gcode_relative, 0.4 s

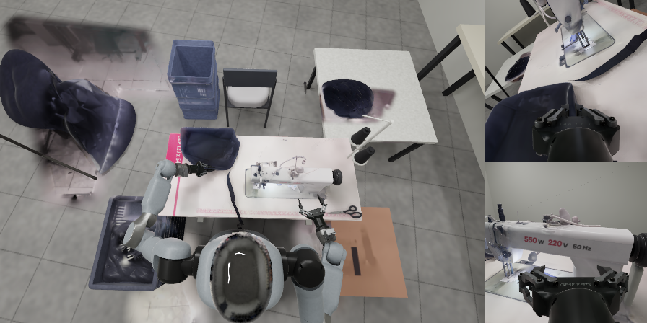R 308 -350 168, 93 24 -27, 26 -97 3, 102. L 491 167 40, 24 -80 -55, -87 8 -49, 13. Camera 51 9 1337, 35 -1 -94, 3 -100 2

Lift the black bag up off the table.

T2 G91 G1 X-0.2 Y0.0 Z-6.1 A0.0 B0.0 C0.0 S0.0
